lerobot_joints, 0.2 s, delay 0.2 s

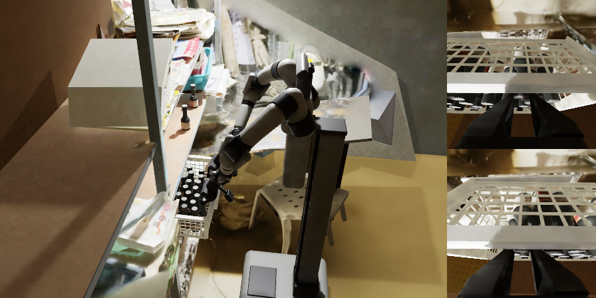R joints -49 42 -97 -97 -83 7 -45, 386 -117 -202, 51 -1 -86, 1 100 0, 26. L joints -61 30 -110 -92 -66 13 -42, 381 84 -198, 46 0 -89, 0 100 0, 27. Camera 84 1512 1082, 12 -82 -56, -99 -14 0
{"right_j1.pos": -49.5, "right_j2.pos": 41.8, "right_j3.pos": -97.2, "right_j4.pos": -97.4, "right_j5.pos": -83.1, "right_j6.pos": 7.5, "right_j7.pos": -44.7, "right_grip.pos": 29, "left_j1.pos": -61.2, "left_j2.pos": 29.5, "left_j3.pos": -110.2, "left_j4.pos": -92.0, "left_j5.pos": -66.2, "left_j6.pos": 13.2, "left_j7.pos": -41.7, "left_grip.pos": 29}

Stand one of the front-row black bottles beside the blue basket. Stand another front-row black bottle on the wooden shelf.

{"right_j1.pos": -51.0, "right_j2.pos": 43.8, "right_j3.pos": -97.3, "right_j4.pos": -100.0, "right_j5.pos": -82.6, "right_j6.pos": 6.7, "right_j7.pos": -45.0, "right_grip.pos": 0, "left_j1.pos": -63.1, "left_j2.pos": 31.0, "left_j3.pos": -110.2, "left_j4.pos": -94.4, "left_j5.pos": -65.3, "left_j6.pos": 12.9, "left_j7.pos": -42.3, "left_grip.pos": 0}
